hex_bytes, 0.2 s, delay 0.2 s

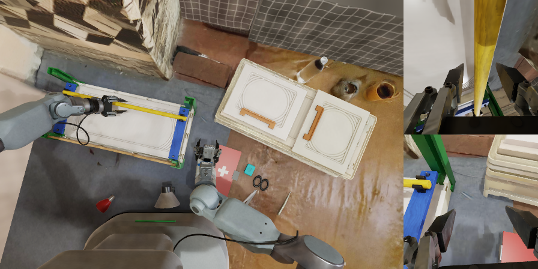R 12 968 58, 6 71 70, 100 0 -8, 68. L -376 1037 226, 55 81 18, 21 -34 92, 43. Camera 1137, -2 100 9, 100 2 0

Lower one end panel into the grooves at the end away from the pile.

8008008008008008005427F17EE75E8008008008FF
